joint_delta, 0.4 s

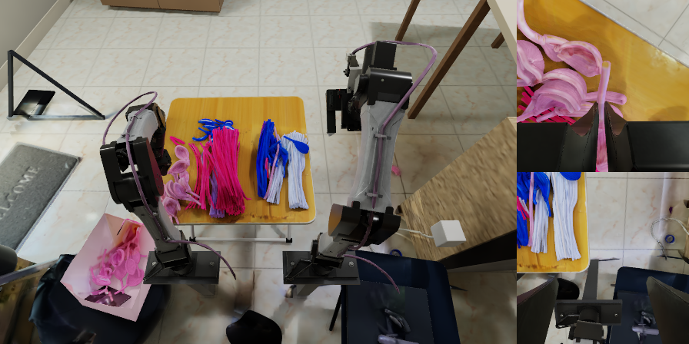R joints -11 85 112 -88 -5 -10, 273 -254 325, 49 0 -87, 1 -100 1, 87. L joints 12 105 79 -75 -22 -109, 286 305 90, -25 33 -91, 87 50 -6, 5. Camera -187 -39 914, 50 2 -87, 0 -100 -2

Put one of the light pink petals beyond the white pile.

L493492584429502488496
